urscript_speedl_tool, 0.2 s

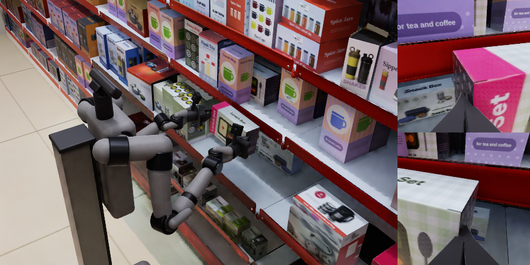R 205 1097 1558, 63 3 78, 78 -3 -63, 0. L 74 1089 1758, 95 1 31, 31 5 -95, 0. Base. Camera 1072, 0 56 83, 100 0 0

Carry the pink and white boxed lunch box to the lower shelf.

speedl(in_tool([-0.075, -0.036, 0.012, -0.02, 0.01, 0.01]), a=5) # right
rq_move(255) # right
speedl(in_tool([-0.087, -0.027, -0.016, -0.04, -0.03, -0.05]), a=5) # left
rq_move(255) # left
set_base([0.000, 0.000, 0.00])
